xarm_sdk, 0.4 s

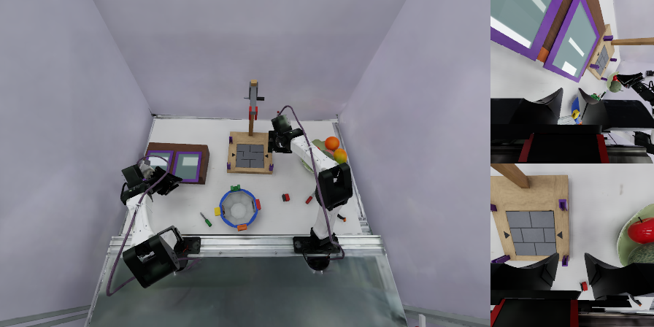R 429 -155 135, 54 -1 -84, -3 -100 -1, 60. L 250 315 145, 69 -30 -66, 41 -59 70, 35. Camera -132 25 973, 50 -2 -87, -1 -100 2
right.set_servo_cartesian([429.0, -155.4, 134.9, -179.5, -32.8, -2.2])
right.set_gripper_position(549)
left.set_servo_cartesian([249.5, 315.2, 144.8, 133.5, -16.5, 51.4])
left.set_gripper_position(318)

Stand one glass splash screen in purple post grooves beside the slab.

right.set_servo_cartesian([429.1, -155.3, 135.1, -179.6, -32.7, -2.2])
right.set_gripper_position(556)
left.set_servo_cartesian([252.0, 313.5, 128.3, 118.2, -3.3, 62.7])
left.set_gripper_position(314)
